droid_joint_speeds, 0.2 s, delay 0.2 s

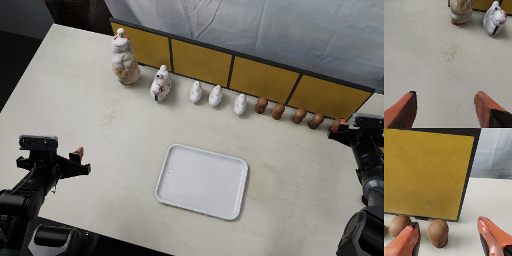R joints -18 114 -65 -58 -21 42, 521 -392 135, 87 4 -50, 8 -99 7, 62. L joints 7 35 -31 0 44 0, 199 330 228, 74 14 -66, 17 -99 -2, 57. Camera -8 -48 985, 42 11 -90, 26 -97 0

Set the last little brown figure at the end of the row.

[0.13, -0.96, 0.39, 0.21, 0.81, -0.01, 0.12, 0.00, 0.00, 0.00, 0.00, 0.00, 0.00, 0.42]
